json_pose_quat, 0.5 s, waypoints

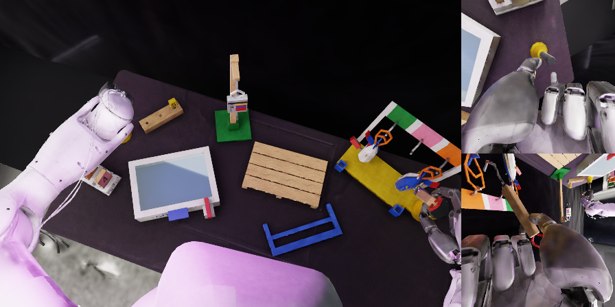R 432 -321 337, 64 41 -65, -77 36 -53, 16, tips -47 -81 193, -46 -108 194, -27 -77 97, -7 -80 91, 11 -88 81. L 500 471 127, -16 47 -87, 94 33 0, 36, tips -50 72 194, -49 116 195, -27 77 97, -6 80 92, 12 87 83. Camera 179 28 1032, 32 10 -94, 28 -96 0
{"right": {"position": [0.432, -0.321, 0.337], "rotation": [0.417, -0.563, 0.712, -0.040], "gripper": 0.016, "thumb": [-0.047, -0.081, 0.193], "index": [-0.046, -0.108, 0.194], "middle": [-0.027, -0.077, 0.097], "ring": [-0.007, -0.080, 0.091], "little": [0.011, -0.088, 0.081]}, "left": {"position": [0.500, 0.471, 0.127], "rotation": [0.208, -0.559, -0.788, -0.150], "gripper": 0.036, "thumb": [-0.050, 0.072, 0.194], "index": [-0.049, 0.116, 0.195], "middle": [-0.027, 0.077, 0.097], "ring": [-0.006, 0.080, 0.092], "little": [0.012, 0.087, 0.083]}}

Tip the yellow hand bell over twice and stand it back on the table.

{"right": {"position": [0.429, -0.319, 0.338], "rotation": [0.417, -0.563, 0.712, -0.039], "gripper": 0.000}, "left": {"position": [0.500, 0.471, 0.126], "rotation": [0.208, -0.559, -0.789, -0.150], "gripper": 0.037, "thumb": [-0.050, 0.073, 0.194]}}
